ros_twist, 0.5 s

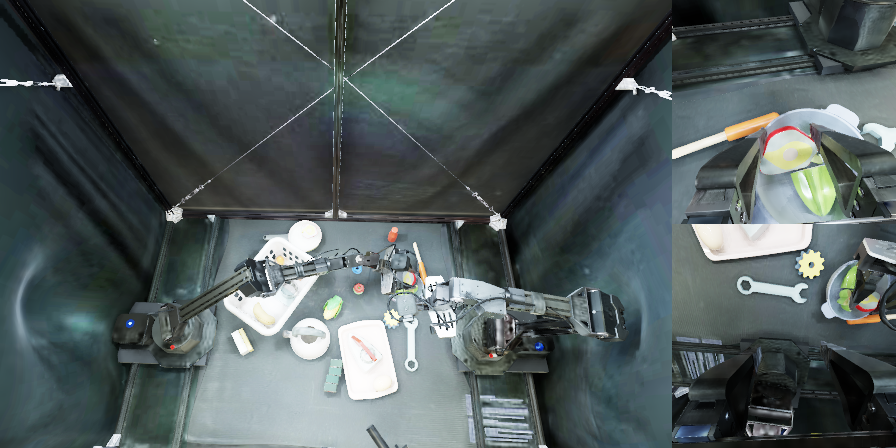R 21 -262 230, -2 4 -100, 99 11 -1, 60. L 179 -256 66, -12 -89 -45, -99 14 0, 43. Camera -228 1 1248, 45 0 -89, 2 -100 1

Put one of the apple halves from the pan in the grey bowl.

right_twist: {linear: {x: 0.000, y: -0.001, z: 0.000}, angular: {x: 0.00, y: 0.00, z: 0.00}}
right_gripper: {position: 0.061}
left_twist: {linear: {x: -0.002, y: -0.004, z: -0.011}, angular: {x: -0.06, y: 0.01, z: -0.01}}
left_gripper: {position: 0.039}
